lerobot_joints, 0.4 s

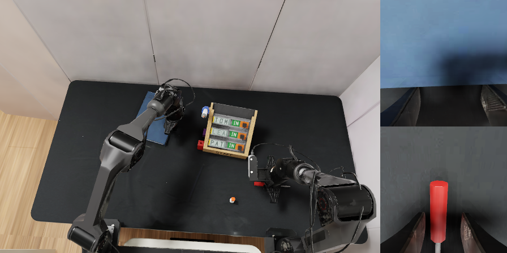R joints 9 99 -33 3 26 -83, 222 -261 12, 1 5 -100, 100 -1 1, 35. L joints -25 143 -116 -3 67 -98, 448 95 22, -1 -5 -100, 97 -26 1, 61. Camera -15 18 1012, 41 2 -91, 5 -100 1
{"right_j1.pos": 8.7, "right_j2.pos": 99.3, "right_j3.pos": -32.6, "right_j4.pos": 3.0, "right_j5.pos": 26.2, "right_j6.pos": -83.5, "right_grip.pos": 35, "left_j1.pos": -24.8, "left_j2.pos": 143.1, "left_j3.pos": -116.4, "left_j4.pos": -2.7, "left_j5.pos": 66.6, "left_j6.pos": -98.2, "left_grip.pos": 61}

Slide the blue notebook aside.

{"right_j1.pos": 8.8, "right_j2.pos": 99.3, "right_j3.pos": -31.7, "right_j4.pos": 3.9, "right_j5.pos": 25.8, "right_j6.pos": -83.4, "right_grip.pos": 34, "left_j1.pos": -19.3, "left_j2.pos": 141.7, "left_j3.pos": -112.5, "left_j4.pos": 2.4, "left_j5.pos": 64.9, "left_j6.pos": -95.3, "left_grip.pos": 60}
